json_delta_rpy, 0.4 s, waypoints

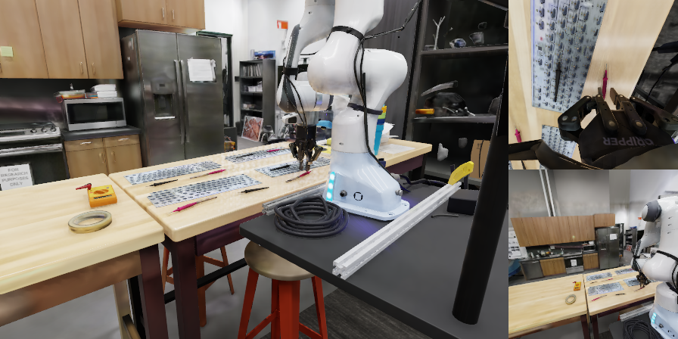R 277 -157 34, 0 0 -100, -99 -13 0, 25. Camera -413 720 358, 71 -64 -29, -67 -74 -1

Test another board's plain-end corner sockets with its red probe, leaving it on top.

{"arm": {"position": {"x": -1.8, "y": -1.5, "z": -19.5}, "rotation": {"roll": 0.0, "pitch": 0.0, "yaw": -0.1}, "grip": 0.30}}
